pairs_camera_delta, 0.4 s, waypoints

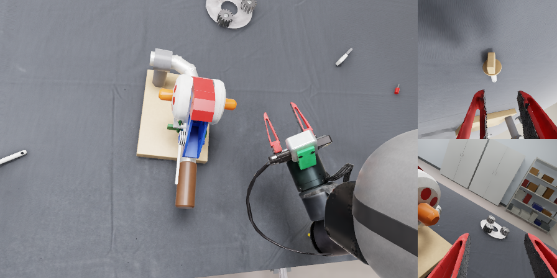R 133 -43 579, -34 -91 22, 92 -37 -12, 44. L -437 53 547, 16 -15 98, -30 -95 -9, 26. Camera 700, 24 -32 -92

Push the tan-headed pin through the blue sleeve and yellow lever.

R: position x=+0 y=+0 z=+0 grip=+1 | L: position x=-1 y=+2 z=+23 rotation rx=-1.5 ry=-0.2 rz=-1.3 grip=-1
